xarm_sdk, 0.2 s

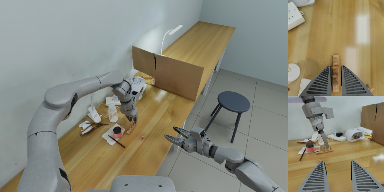R 471 -154 116, 67 66 -34, 70 -71 0, 69. L 605 66 53, 22 -12 -97, -45 -89 0, 27. Camera -125 1 878, 76 0 -64, 2 -100 2
right.set_servo_cartesian([471.2, -154.0, 115.8, 179.8, -70.1, 44.9])
right.set_gripper_position(485)
left.set_servo_cartesian([605.4, 66.2, 53.4, 179.8, -14.6, -26.5])
left.set_gripper_position(193)

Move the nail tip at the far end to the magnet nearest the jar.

right.set_servo_cartesian([471.2, -153.9, 115.8, 179.8, -70.1, 45.0])
right.set_gripper_position(496)
left.set_servo_cartesian([627.1, 58.1, 62.2, 180.0, -15.0, -26.6])
left.set_gripper_position(197)
